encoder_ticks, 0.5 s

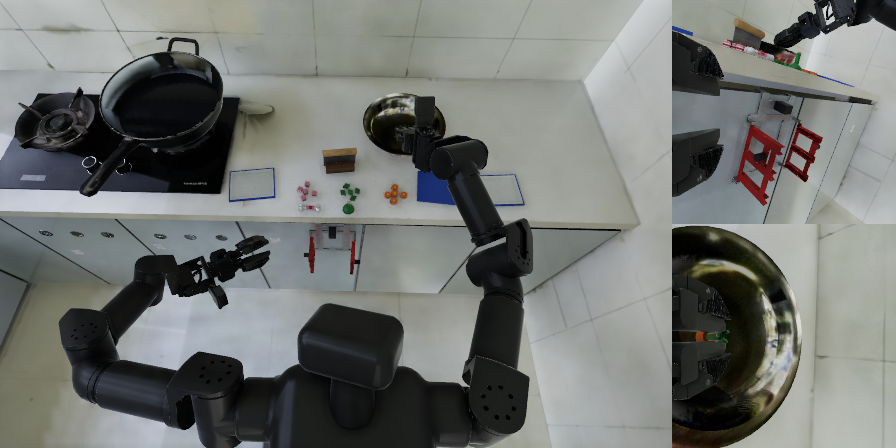R joints -84 -22 56 -54 -81 48 -30, 791 -173 78, 82 7 -57, 8 -100 0, 9. L joints -54 78 -85 -83 -20 -49 21, 440 252 -69, 51 -83 -20, -36 0 -93, 36. Camera -13 26 961, 47 1 -88, 3 -100 0
1097,1793,2686,1435,1129,2590,1712,9,1433,2937,1085,1098,1819,1492,2292,36

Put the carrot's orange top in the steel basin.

1125,1807,2707,1467,1156,2544,1744,0,1410,3299,1142,596,2299,1853,2019,38
